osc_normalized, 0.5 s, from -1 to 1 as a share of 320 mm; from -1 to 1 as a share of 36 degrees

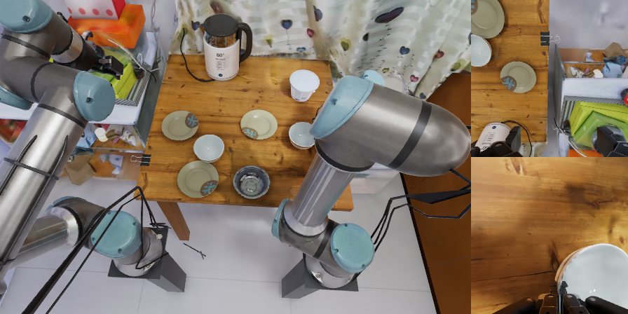R 458 -297 59, 0 29 -96, 0 96 29, 4. L 373 378 414, 45 4 -89, -2 100 3, 87. Camera -198 -11 981, 51 2 -86, 5 -100 1

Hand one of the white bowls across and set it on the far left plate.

[0.002, 0.016, 0.109, 0.000, 0.000, 0.000, 1.00, 0.000, 0.000, 0.000, 0.000, 0.000, 0.000, -1.00]
